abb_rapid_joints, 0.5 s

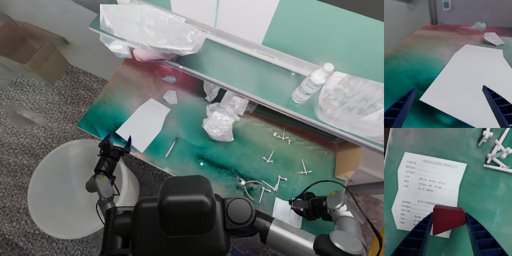R joints 100 -78 -52 -98 49 -53 -42, 17 -563 45, 4 20 -98, 98 -21 0, 48. L joints 9 12 28 -119 -114 -50 -43, 434 321 75, 92 -26 -28, -26 -97 3, 102. Camera 57 -42 1172, 34 -2 -94, -7 -100 0
T_ROB_R: MoveAbsJ [100.3,-78.0,-51.9,-98.2,49.4,-53.4,-41.6], vmax, fine, tool0;
T_ROB_R: g_MoveTo 48.1;
T_ROB_L: MoveAbsJ [9.1,12.2,28.3,-118.6,-113.7,-49.9,-42.7], vmax, fine, tool0;
T_ROB_L: g_MoveTo 102.2;

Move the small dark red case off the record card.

T_ROB_R: MoveAbsJ [97.7,-82.9,-50.8,-91.9,46.6,-55.0,-40.5], vmax, fine, tool0;
T_ROB_R: g_MoveTo 42.0;
